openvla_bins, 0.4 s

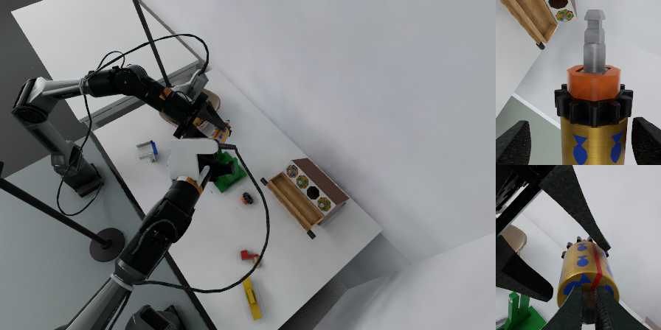R -83 -38 637, 24 -62 75, 96 2 -29, 12. L -85 -78 683, 80 55 25, 57 -55 -61, 66. Camera 902, -1 -50 -86

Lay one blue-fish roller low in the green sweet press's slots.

128 128 128 128 128 128 0 133 132 130 128 129 128 179
